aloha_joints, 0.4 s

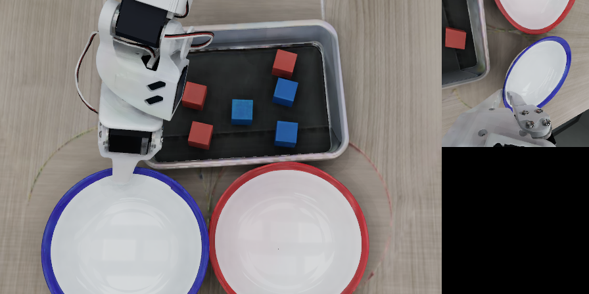R joints 17 2 21 34 21, 265 -86 70, 50 -18 -85, 87 8 49, 3. Camera 375 -2 628, -24 0 -97, -1 100 0
[0.294, 0.042, 0.372, 0.593, 0.368, 0.03]

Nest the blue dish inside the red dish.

[0.291, 0.030, 0.372, 0.583, 0.371, 0.00]
